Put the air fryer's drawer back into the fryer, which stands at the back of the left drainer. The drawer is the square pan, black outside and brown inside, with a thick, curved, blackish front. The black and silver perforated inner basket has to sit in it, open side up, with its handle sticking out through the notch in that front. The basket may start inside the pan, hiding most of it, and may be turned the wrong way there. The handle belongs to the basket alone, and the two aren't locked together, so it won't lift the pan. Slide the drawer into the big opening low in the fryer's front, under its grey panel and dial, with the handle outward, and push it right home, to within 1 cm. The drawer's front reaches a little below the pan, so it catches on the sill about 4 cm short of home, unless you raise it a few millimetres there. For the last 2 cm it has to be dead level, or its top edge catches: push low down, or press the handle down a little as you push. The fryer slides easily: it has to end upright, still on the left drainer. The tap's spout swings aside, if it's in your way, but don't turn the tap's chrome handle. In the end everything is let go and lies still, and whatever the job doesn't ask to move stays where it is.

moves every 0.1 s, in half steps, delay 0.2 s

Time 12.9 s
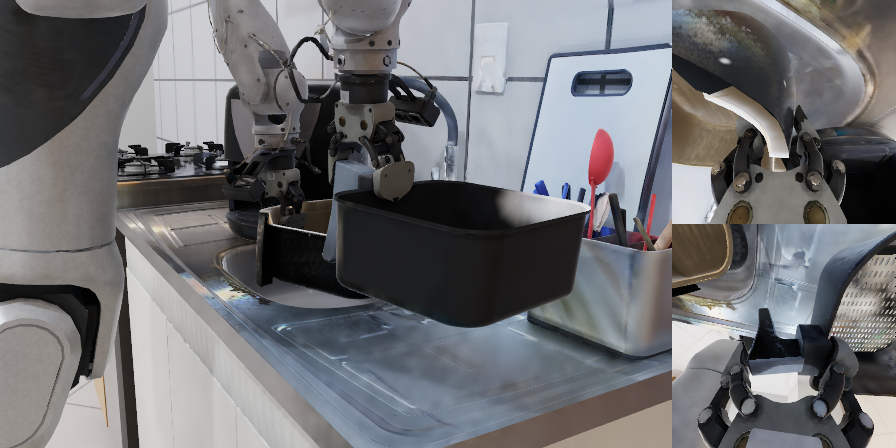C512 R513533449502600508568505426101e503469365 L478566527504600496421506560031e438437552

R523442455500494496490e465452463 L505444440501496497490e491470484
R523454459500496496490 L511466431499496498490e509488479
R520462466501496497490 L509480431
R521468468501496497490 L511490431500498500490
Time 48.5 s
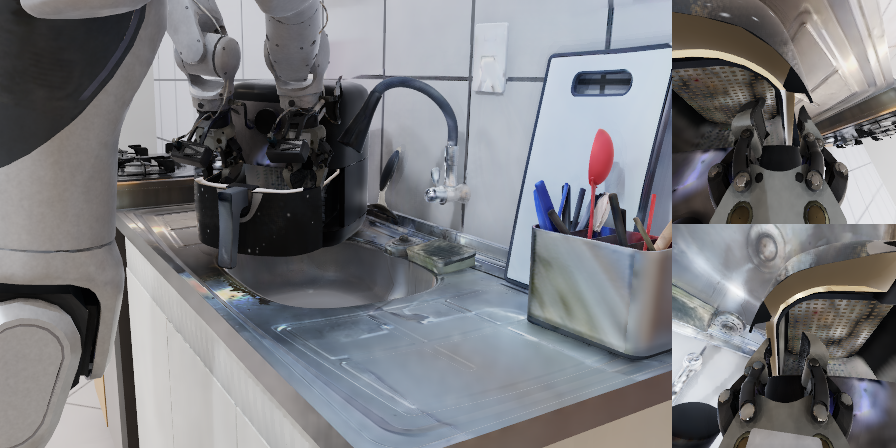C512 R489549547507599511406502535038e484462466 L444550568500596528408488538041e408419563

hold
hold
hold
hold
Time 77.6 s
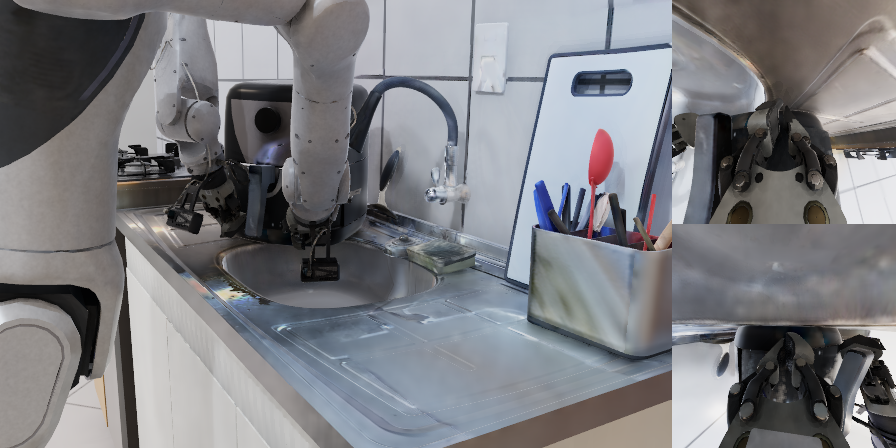C512 R486575554487559580401500483000e497477454 L450575565523591534421498561000e425443568

R494476446498500501507 L478478457498502501507
R509460447497500499509 L478464469498500501508
R516452447495500499500 L477454476
R524448449494500497511e513422474 L477450483498500501511
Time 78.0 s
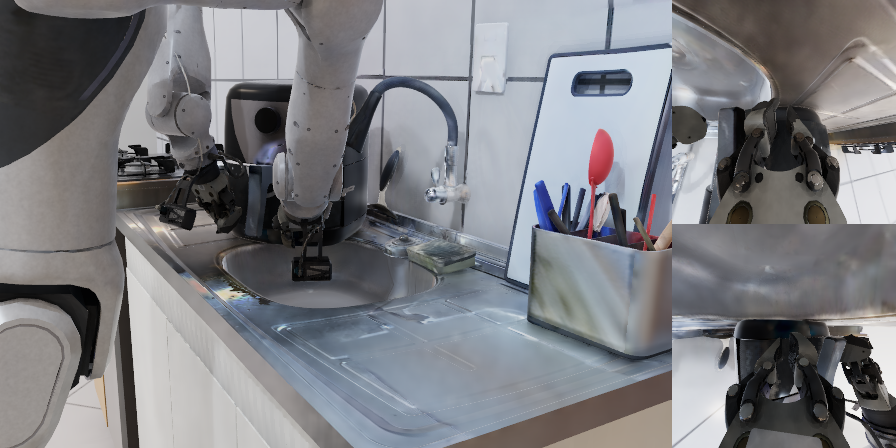C512 R483572545486559579401499483008e501471450 L448571559525590535421499561008e425440567

R524448449494500497508e508422474 L476450486498500501509
R521448449494500497513 L476450486498500501513
R520448447493502500509 L475448484499500503509e454460501
R514468469497502499505 L482470489499500503506e468478504
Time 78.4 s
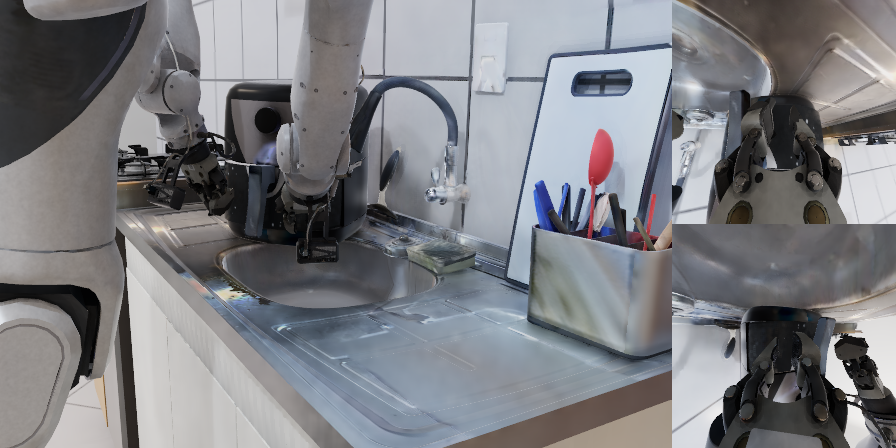C512 R486562535486563577402500483019e504458444 L445561556525590534421499561019e420432567

R510486490 L495490491
L493500492
L493500492
L493500492
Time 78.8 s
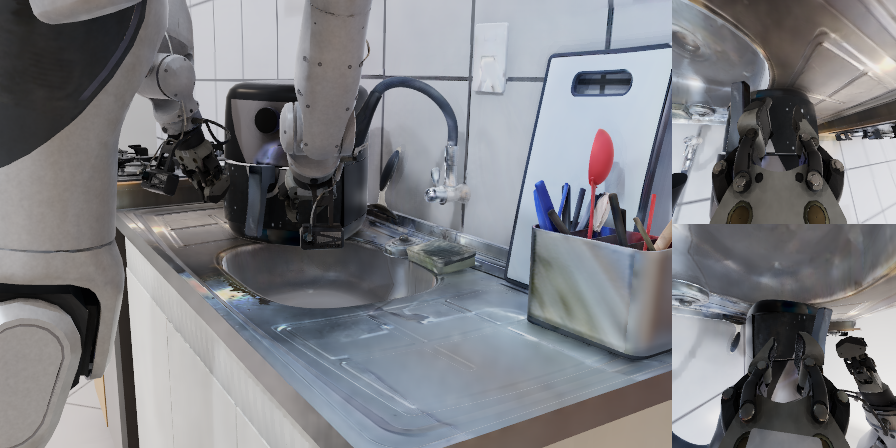C512 R488557530487564576401499484026e505451440 L443556556524591535421498561026e415428567

L495500496
L496500498
hold
hold
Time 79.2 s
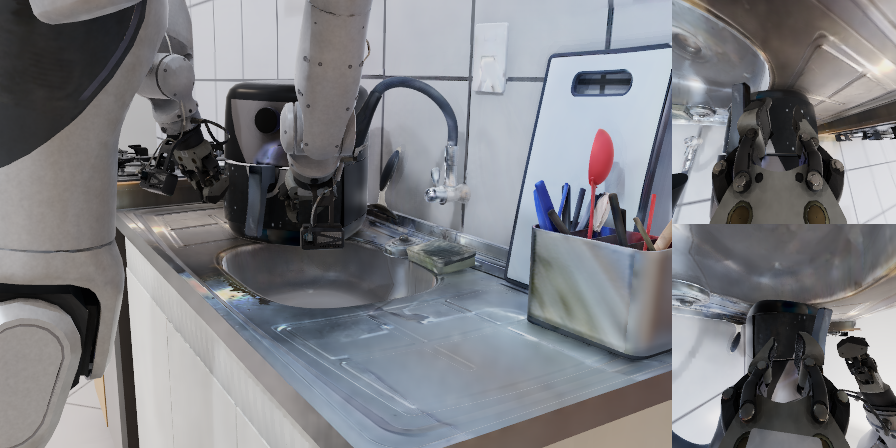C512 R488557530487564576401500484026e505450440 L442556555524591534421498561026e414428567

hold
hold
hold
hold
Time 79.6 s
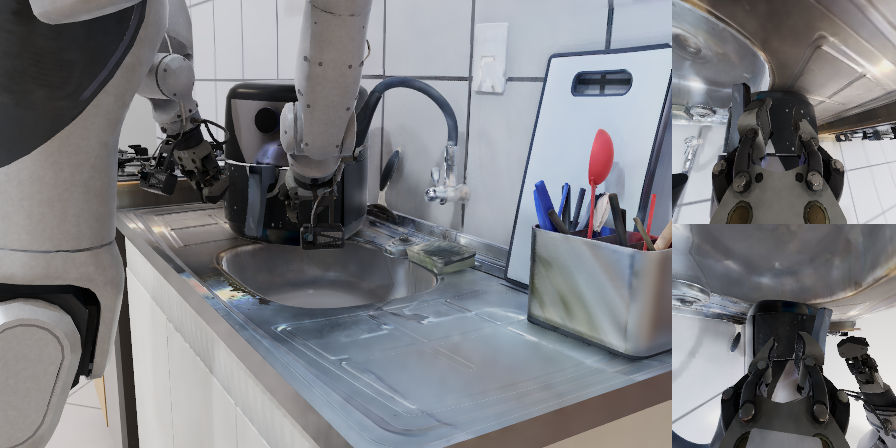C512 R488557530487564576401500484026e505450440 L442556555524591534421498561026e414428567

hold
hold
hold
hold
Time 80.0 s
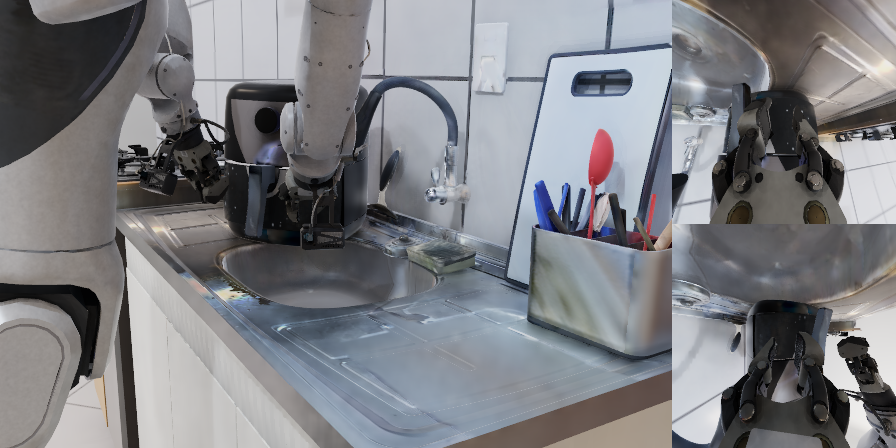C512 R488557530487564576401500484026e505450440 L442556555524591534421498561026e414428567

hold
hold
hold
hold
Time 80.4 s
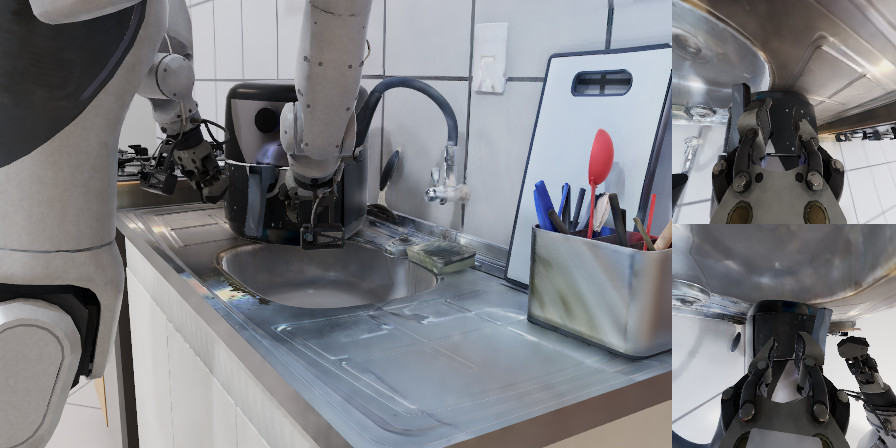C512 R488557530487564576401500484026e505450440 L442556555524591534421498561026e414428567

done
